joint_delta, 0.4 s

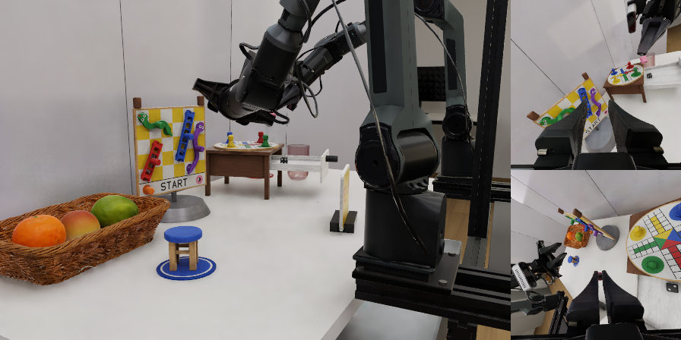R joints 2 97 -67 62 53 -43, 387 -129 237, 32 74 -59, 35 -67 -65, 6. L joints -19 100 -40 32 -48 9, 395 75 236, 72 -67 -18, -66 -60 -44, 35. Camera -123 877 282, 48 -86 -18, -87 -49 0

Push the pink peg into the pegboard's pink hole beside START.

R530520478572511602494 L531457458712464369501
